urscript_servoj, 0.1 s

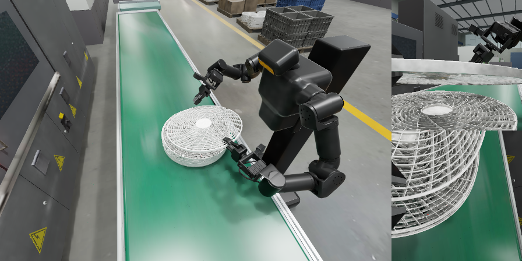R joints 23 -39 -32 -136 -107 67 -57, 359 -341 223, 65 3 -76, -11 -98 -14, 28. L joints 11 31 0 -110 -54 -62 -7, 321 75 250, 31 -95 -1, 0 1 -100, 13. Camera 655 615 973, -20 -66 -72, -95 30 0
servoj([0.4009, -0.6721, -0.5664, -2.3736, -1.8741, 1.1733, -0.9873]) # right
rq_move(189) # right
servoj([0.1995, 0.5436, 0.0023, -1.9119, -0.9376, -1.0852, -0.1208]) # left
rq_move(225) # left

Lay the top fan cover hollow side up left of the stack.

servoj([0.3995, -0.6761, -0.5687, -2.3752, -1.8787, 1.1719, -0.9917]) # right
rq_move(255) # left
